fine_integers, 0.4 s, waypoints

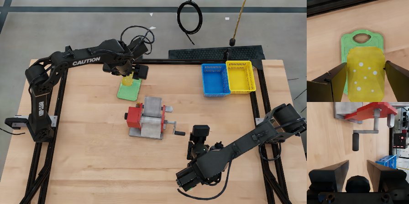R -37 -130 111, 71 18 -68, 70 -8 71, 35. L 252 119 92, 25 -7 -97, -22 -98 1, 46. Camera -297 2 1028, 41 1 -91, 1 -100 -1
-3687,-13031,11074,18124,18105,9565,3476,25153,11858,9193,30596,-3349,3949,4577

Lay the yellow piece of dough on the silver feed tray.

-3690,-13017,11061,18120,18103,9564,3574,18908,6586,19402,29681,-1121,9715,4420
